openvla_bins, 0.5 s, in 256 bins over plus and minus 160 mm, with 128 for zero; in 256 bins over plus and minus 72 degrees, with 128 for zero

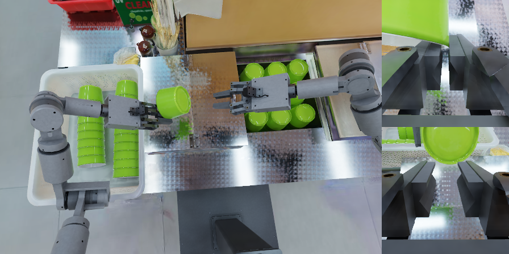R 87 -83 659, -84 5 55, 5 -98 17, 21. L -82 -28 725, 78 9 61, 11 95 -29, 5. Camera 950, 0 -25 -97

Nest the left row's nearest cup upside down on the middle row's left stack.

129 127 128 128 128 128 73 150 129 130 134 130 136 0
